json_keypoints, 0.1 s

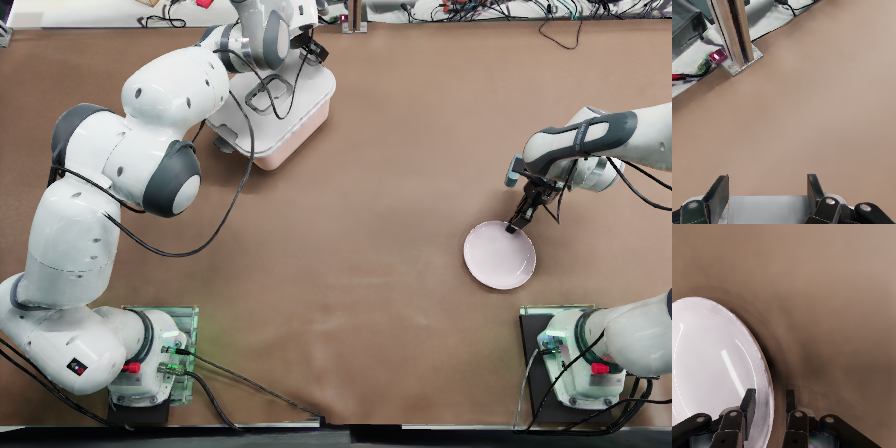R 290 -414 22, -40 23 -88, 76 -45 -47, 26. L 747 113 163, 34 -33 -88, -66 -75 3, 64. Camera -46 37 1051, 32 2 -95, 0 -100 -2
{"right": {"points": [338.3, -441.9, 127.6, 272.1, -403.5, 32.3, 307.4, -424.4, 10.7]}, "left": {"points": [705.8, 153.0, 268.1, 719.3, 81.8, 163.6, 774.7, 145.0, 161.5]}}

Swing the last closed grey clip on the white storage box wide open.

{"right": {"points": [338.3, -441.7, 127.6, 272.1, -403.2, 32.4, 307.5, -424.2, 10.7]}, "left": {"points": [722.8, 134.3, 265.9, 734.1, 76.4, 155.1, 781.7, 132.7, 155.0]}}
